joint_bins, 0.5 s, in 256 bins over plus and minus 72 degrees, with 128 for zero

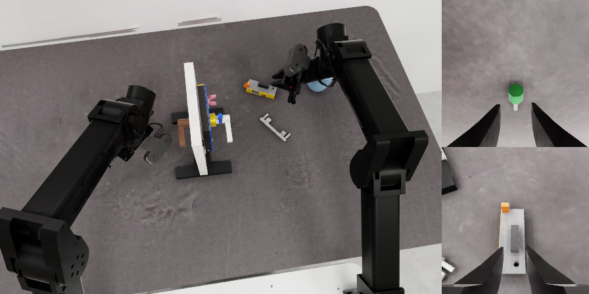R joints -2 150 138 -56 -40 -59, 581 -217 63, 31 63 -71, 90 -44 1, 21. L joints -21 129 106 -59 -21 114, 461 200 49, 24 28 -93, -74 67 2, 30. Camera 149 -6 747, 35 -4 -94, -14 -99 -1

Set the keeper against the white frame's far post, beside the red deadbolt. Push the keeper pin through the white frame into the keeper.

128 128 129 128 128 128 65 128 128 128 128 128 128 90
